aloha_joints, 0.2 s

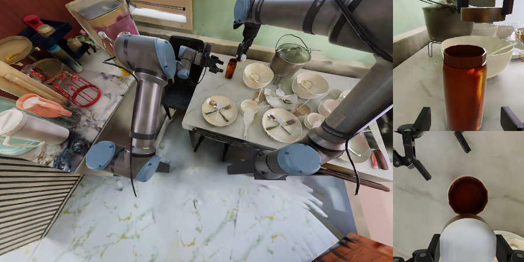R joints -68 -113 -83 -76 91 -28, 639 -261 180, 0 1 -100, 77 -64 -1, 62. L joints -103 -150 -73 -22 19 63, 675 -168 77, -9 -96 -28, -100 9 0, 79. Camera -70 3 648, 38 2 -92, 2 -100 -1
[-1.802, -2.623, -1.267, -0.383, 0.340, 1.108, 0.90, -1.180, -1.977, -1.448, -1.319, 1.583, -0.489, 0.71]

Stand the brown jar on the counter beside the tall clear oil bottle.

[-1.821, -2.646, -1.239, -0.340, 0.348, 1.057, 0.90, -1.180, -1.977, -1.448, -1.319, 1.582, -0.489, 0.55]
